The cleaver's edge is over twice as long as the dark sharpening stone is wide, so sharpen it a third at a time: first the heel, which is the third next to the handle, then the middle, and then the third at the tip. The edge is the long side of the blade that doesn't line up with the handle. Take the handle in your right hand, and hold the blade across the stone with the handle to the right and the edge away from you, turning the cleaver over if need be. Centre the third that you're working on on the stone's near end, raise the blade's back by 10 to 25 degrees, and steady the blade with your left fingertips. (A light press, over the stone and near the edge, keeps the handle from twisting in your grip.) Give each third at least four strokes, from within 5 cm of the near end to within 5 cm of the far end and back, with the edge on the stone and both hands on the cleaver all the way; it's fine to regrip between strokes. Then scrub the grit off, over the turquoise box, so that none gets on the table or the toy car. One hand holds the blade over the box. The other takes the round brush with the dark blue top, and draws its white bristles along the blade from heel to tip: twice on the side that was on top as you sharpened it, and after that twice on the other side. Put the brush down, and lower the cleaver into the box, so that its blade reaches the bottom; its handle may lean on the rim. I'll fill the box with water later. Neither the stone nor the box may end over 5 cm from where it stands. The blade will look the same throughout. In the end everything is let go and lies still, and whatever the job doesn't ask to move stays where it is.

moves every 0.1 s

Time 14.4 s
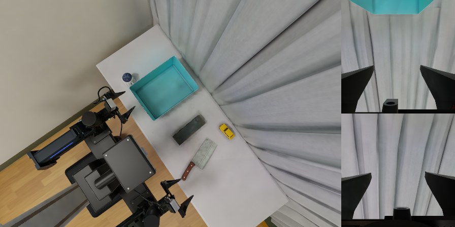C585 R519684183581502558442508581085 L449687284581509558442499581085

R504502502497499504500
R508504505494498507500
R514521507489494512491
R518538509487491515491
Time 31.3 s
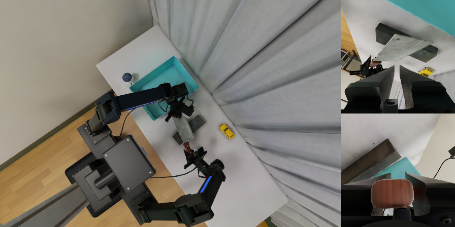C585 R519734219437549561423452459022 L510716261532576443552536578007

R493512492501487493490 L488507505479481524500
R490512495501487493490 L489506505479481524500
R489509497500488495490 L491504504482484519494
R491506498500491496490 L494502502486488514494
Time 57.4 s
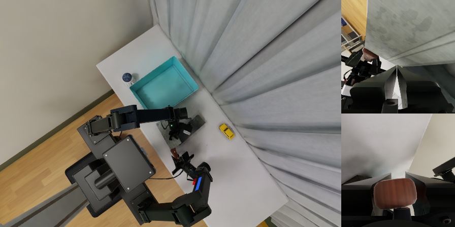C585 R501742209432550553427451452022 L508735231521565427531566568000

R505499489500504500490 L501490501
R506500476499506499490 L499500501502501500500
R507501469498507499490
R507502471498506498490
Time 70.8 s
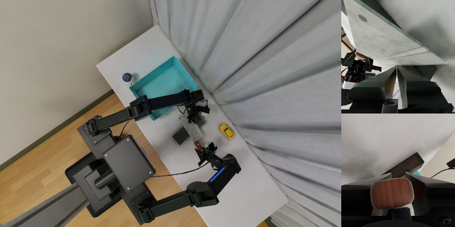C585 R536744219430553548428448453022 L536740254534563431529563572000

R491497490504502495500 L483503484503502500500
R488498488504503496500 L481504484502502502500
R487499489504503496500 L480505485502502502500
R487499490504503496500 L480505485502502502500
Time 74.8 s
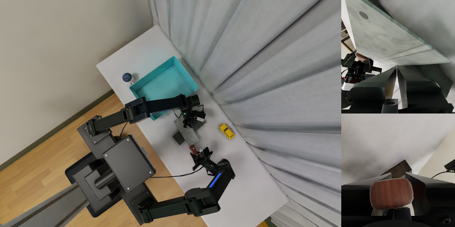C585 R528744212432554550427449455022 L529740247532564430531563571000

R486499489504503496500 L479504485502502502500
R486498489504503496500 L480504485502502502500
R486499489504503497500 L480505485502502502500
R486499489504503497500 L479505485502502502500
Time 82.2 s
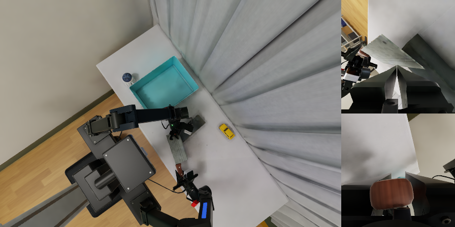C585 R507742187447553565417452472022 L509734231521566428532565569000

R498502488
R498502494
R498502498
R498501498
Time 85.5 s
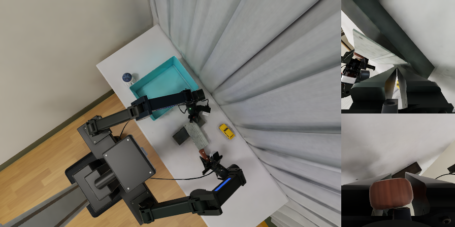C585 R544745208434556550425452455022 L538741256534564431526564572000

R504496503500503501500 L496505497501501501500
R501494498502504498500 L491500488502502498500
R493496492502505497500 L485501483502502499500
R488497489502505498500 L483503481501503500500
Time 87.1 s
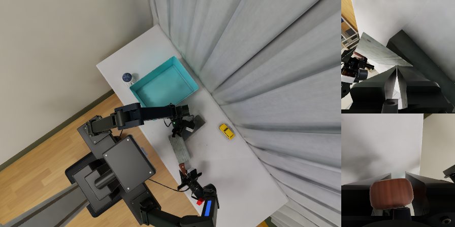C585 R512744186444557560417454468022 L512740234526564428533564569000

R482499492502507499500 L482506487501503503500
R488499495502506500500 L486506490501502502500
R500500502502503502500 L495510502501500504500
R508500507501500505500 L502514510500499507500
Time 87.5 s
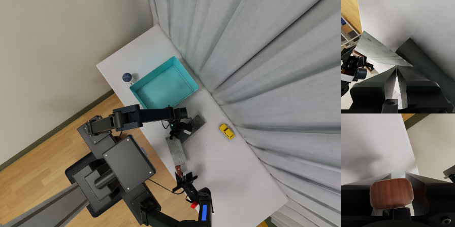C585 R508744184446557562417453470022 L510740232524564427534565568000

R519499513501498504500 L509513516501498506500
R525498517501497503500 L511511518502497504500
R528498518501498502500 L513510518503497503500
R527497518500498502500 L513509517503498503500
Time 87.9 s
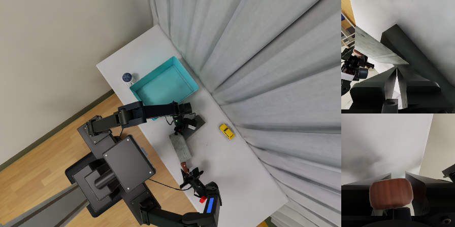C585 R517745190441556558419453464022 L517740238526563427530567568000

R527497519500499502500 L513509517502498503500
R527497519500499503500 L513509517502498502500
R526497519501499503500 L513510517502498502500
R525497519500499503500 L513510516502498502500
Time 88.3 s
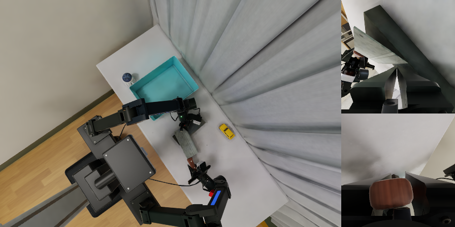C585 R527745196438556555422453460022 L525741244529564429529565570000

R525497519 L513510516502498503500
R524497519500500503500 L512509516502498503500
R524498519501500503500 L512509516502498503500
R524497519500500503500 L512510516501498503500
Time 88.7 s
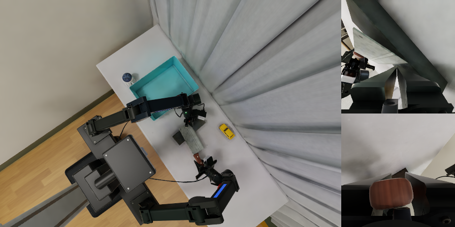C585 R536745202436556552424453456022 L532741251532564430527564572000

R523497519 L513510516501498502500
R522497519500501503500 L512509515501498502500
R517497515 L507510511501499503500
R511497511500502503500 L503510508501499504500
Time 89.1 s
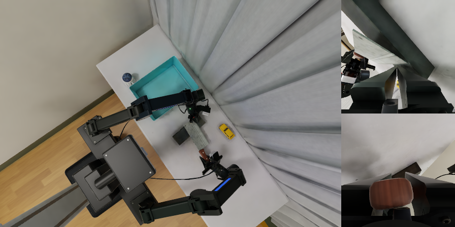C585 R544745208434556550425452455022 L538741256534564431527564572000

R505495504501503501500 L496505497501501501500
R502494499502504498500 L491500489502502498500
R493496493502505497500 L485501483502502499500
R488497489502505498500 L483503481502503500500
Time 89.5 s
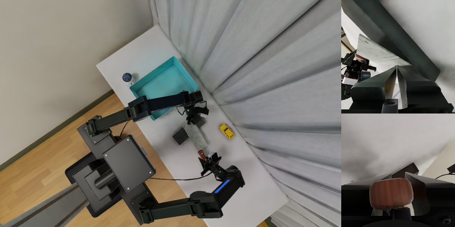C585 R541744205435557551424452456022 L534740252534564431528563573000

R484498488503505499500 L481505482501503501500
R482498488503505499500 L480505484
R481498488503506498500 L480506484500502502500
R482498488503506498500 L480506483501503502500
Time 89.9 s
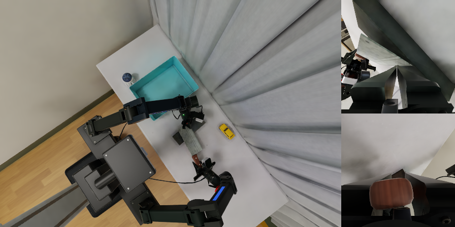C585 R532744199438557553422453459022 L527740246532564430530563572000

R481498488503506499500 L479506483501503502500
R480498488503506500500 L479506483501503502500
R480499488503506499500 L479506483501503502500
R480499489502506499500 L479506484501503502500
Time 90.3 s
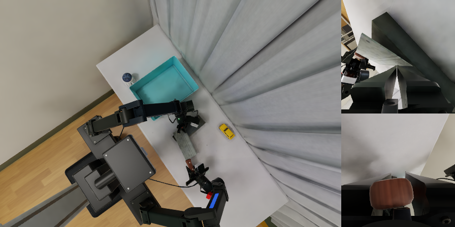C585 R522744192440557557420453463022 L520740240529564429532564570000

R479498489502506499500 L478506484501503502500
R478499488502507499500 L478506484501503503500
R477499488503508500500 L478506483501503503500
R477499488503508500500 L478506483501503503500
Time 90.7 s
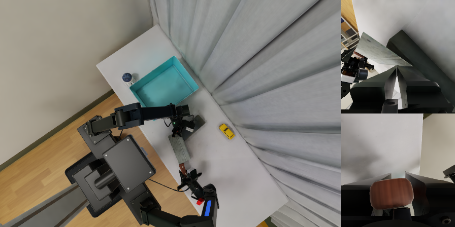C585 R511744186444557560418453468022 L513740234526564428534564569000

R483499492502507499500 L482506487501502502500
R489499496502506499500 L486506491501502502500
R496497500502504500490 L493492497501501504500
R499494502502503502490 L497477500501500505500
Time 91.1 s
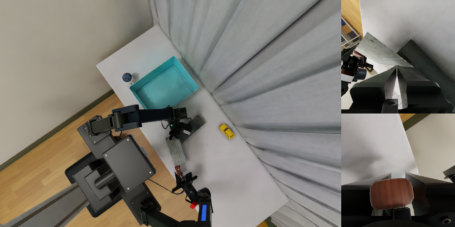C585 R507744184447557562416454471022 L509738231523565428533565569000

R501494503502502502490 L500479501500500503500
R501495503502502502490 L501489500
R501496503502502502490 L498500500
R501496503502502502490 L498501500
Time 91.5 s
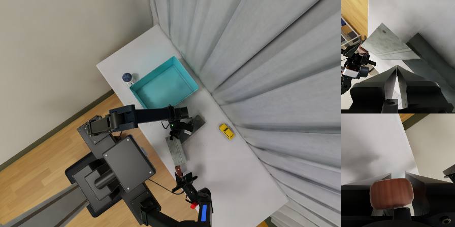C585 R507743184447557562416453471022 L509734231522566428532565569000

R501496503502502501490 L499502500
R501497503502502501490
R501498502
hold
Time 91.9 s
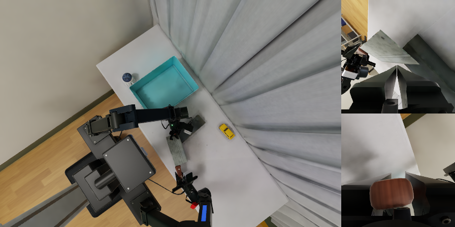C585 R507743184447556564416453472022 L509734232522566428531565569000

hold
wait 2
R501505501 L499511499
R503510501499500499490 L497522498
R503510501 L497523499
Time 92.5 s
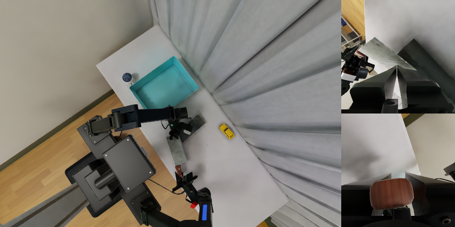C585 R507744185447555564416453472022 L508738231522565427532566568000

R503507500 L498517500
R502504501500500499504 L497515502
R502503501 L495517504503500502500
R504500503499499501500 L499515508504499504500
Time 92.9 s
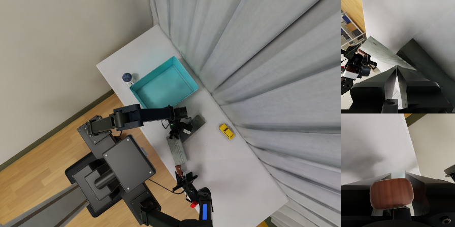C585 R507745185447556564416453471022 L510739231524560424534568565000

R506498505498498503500 L504513512505498506500
R515497510498497503500 L508513517506498505500
R523498514499496502500 L511513520506497504500
R527499516499496501500 L513512520506497503500
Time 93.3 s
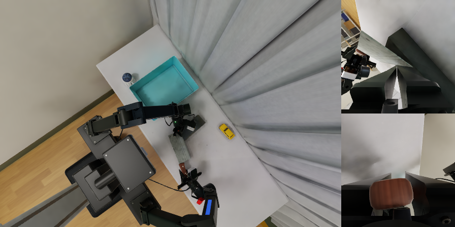C585 R514745188442555560419451467022 L515740236525561425532568566000

R527498516499496501500 L513511520505497503500
R526498517500496501500 L513511519505497503500
R526498517500497501500 L513511519504497503500
R525498517500497501500 L513511518504497503500
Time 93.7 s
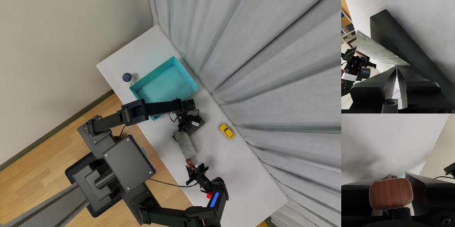C585 R524744194439555556421451463022 L523740242528562426530567568000

R525498518500497501500 L513511518504497503500
R524498518500498501500 L513510518504497503500
R524498518500498501500 L513510518504497504500
R524499518500498501500 L513511518503497504500
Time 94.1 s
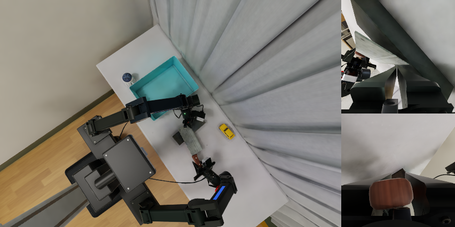C585 R534744201436555553423451459022 L530740249531562428529566570000

R524499519500498501500 L512511518503497504500
R522498518 L511510517503498504500
R522498518499499501500 L512510516503498504500
R517498514 L507511512503498504500
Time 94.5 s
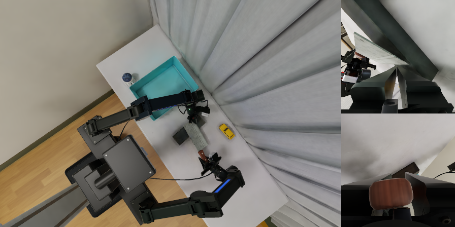C585 R543744207434555551425451457022 L537740255534563430528565571000

R511499511500500501500 L503511509502499504500
R505498504501501498500 L496506498503500501500
R501496499501502496500 L491501490504501499500
R494497493501503496500 L486502485504501500500
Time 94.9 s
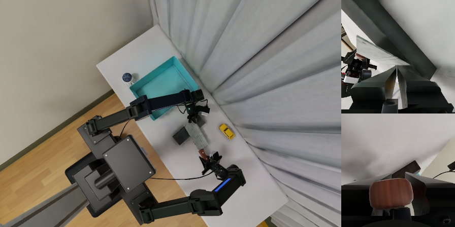C585 R542744207434555551425451457022 L536740254535563430529564572000

R488498488501503496500 L483504482503502501500
R484499486502504497500 L481505483502502502500
R482500487502504497500 L480506484502502502500
R482500488502504497500 L479506484502502502500
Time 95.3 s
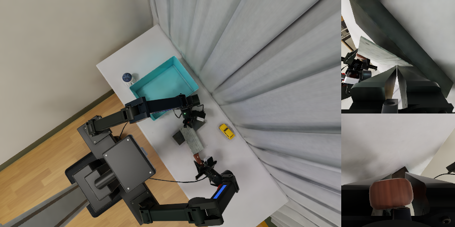C585 R534744200437556554423451460022 L529739247532563429531564571000

R482500488502504497500 L479506484502502502500
R482500487502504497500 L479506484502502502500
R481500487502504497500 L479506484502502503500
R480500487502505497500 L479506484503502503500
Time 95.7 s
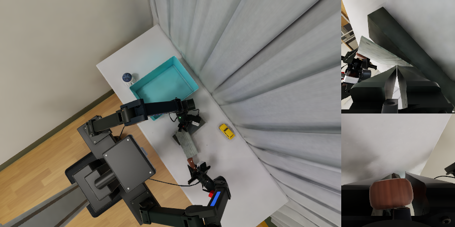C585 R524744194439556556421451463022 L522739241529563428532565569000

R480500487501505497500 L479506484503502503500
R479500487501505498500 L479506484503502503500
R478500488502505498500 L478506485502502503500
R477501488502506498500 L478507485502502503500
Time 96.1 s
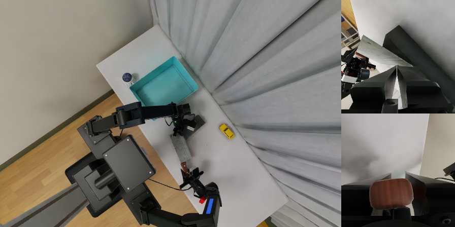C585 R514744188443556560419451468022 L514739235526563427534565568000

R477501488502506497500 L478507485502502503500
R483500491501505497500 L482507488503502503500
R489500494501504498500 L486506491503501503500
R500501501501501500500 L495510502503499505500
